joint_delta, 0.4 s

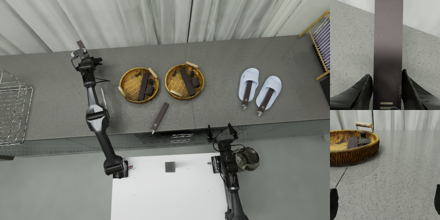R joints 1 -2 3 5 11 -1, 180 -277 82, 99 5 -13, 5 -100 -1, 100. L joints 10 138 -143 11 54 -20, 615 446 113, 67 29 -68, 40 -92 0, 27. Camera -43 -8 1017, 33 2 -94, -5 -100 -3

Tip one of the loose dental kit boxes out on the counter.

L499492491502497498498
